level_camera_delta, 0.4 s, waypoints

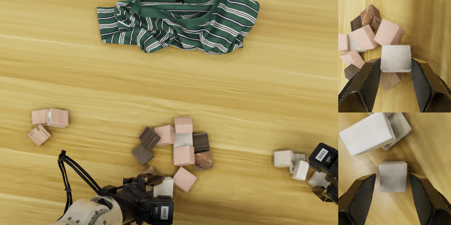R 266 756 134, -17 97 18, 64 -3 77, 40. L -16 747 119, 53 77 37, -6 46 -88, 33. Camera 774, 0 95 32, 100 0 0

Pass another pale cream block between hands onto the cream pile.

R497470501504500504499 L499465500491498496467
